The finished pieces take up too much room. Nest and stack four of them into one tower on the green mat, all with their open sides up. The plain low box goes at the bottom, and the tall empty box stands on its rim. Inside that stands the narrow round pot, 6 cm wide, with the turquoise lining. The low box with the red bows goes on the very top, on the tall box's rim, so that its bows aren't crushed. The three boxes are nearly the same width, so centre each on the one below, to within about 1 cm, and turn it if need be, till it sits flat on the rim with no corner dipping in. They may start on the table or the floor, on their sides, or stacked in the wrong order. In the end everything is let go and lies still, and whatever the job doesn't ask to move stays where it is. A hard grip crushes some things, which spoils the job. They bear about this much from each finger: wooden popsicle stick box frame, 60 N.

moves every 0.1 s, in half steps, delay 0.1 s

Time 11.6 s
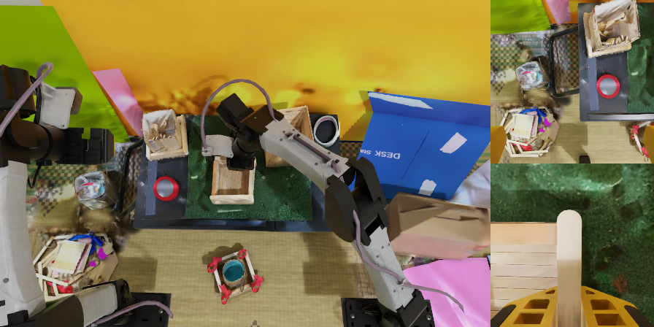C565 R497711350472596509505492600010 L425649328501589546600500497094

R504466498505500506500
R506466497505500506500
R506464497505500506500
R506464497505500506500
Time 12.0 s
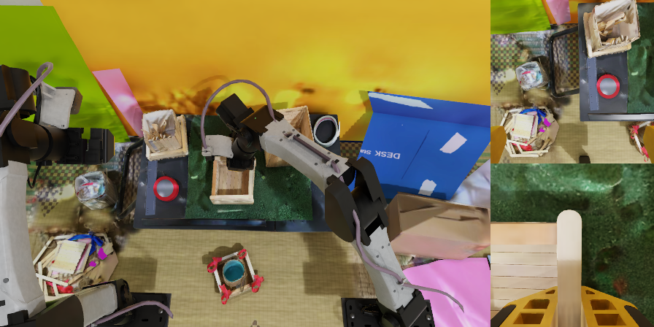C565 R497712350472596509505492600010 L425649328501589546600500497094

R506462497505500506500
R506462497505500506500
R506460497505500506500
R506460497505500506500
R506460497505500506500
R506460497505500506500
R506460497505500506500
R502462500505500506500
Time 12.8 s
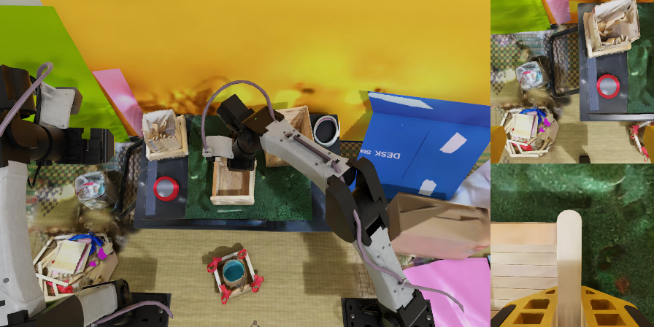C565 R497712350472596509504492600010 L425649328501589546600500497094

R500472500
R500490500
hold
R502504498
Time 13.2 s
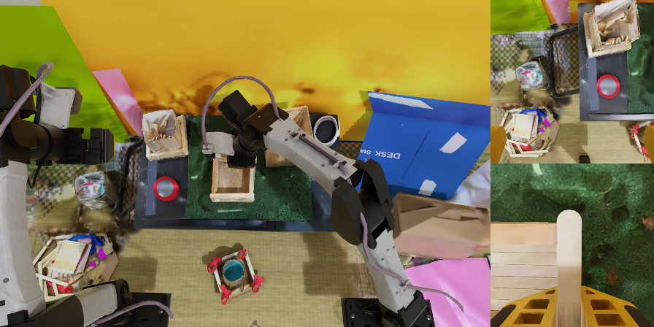C565 R497707350470595512504489599010 L425649328501589546600500497094

R502504498
R502504498
R502504498
R502504498
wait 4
R502504504502502500500
R505508508504502498500
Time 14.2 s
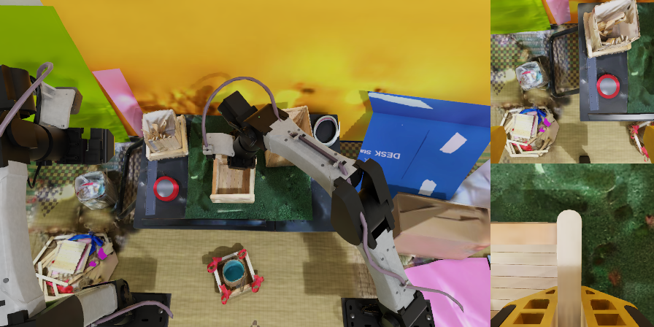C565 R497707349470595511504490599010 L425649328501589546600500497094

R507512509506502497500
R507508511508502495500
R511510511508504495500
R511510513510504495500
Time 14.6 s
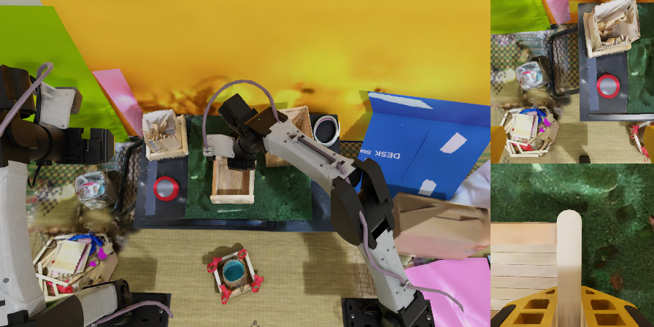C565 R497710350469594512504489599010 L425649328501589546600500497094

R511510511510504495500
R509510511508504495500
R509510511506502495500
R507510511506502495500
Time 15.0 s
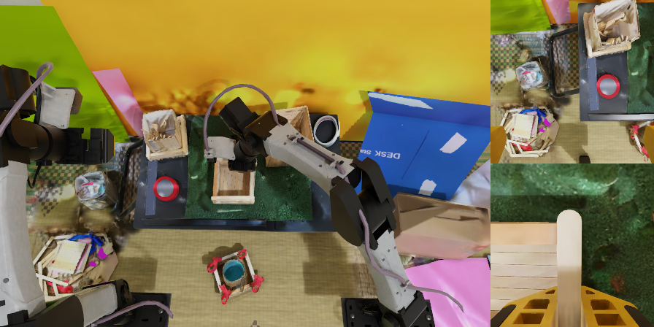C565 R498712350469594514505487599010 L425649328501589546600500497094

R509514507504502496500
R509518507503502494500
R511522505501502492500
R509522507501502492500
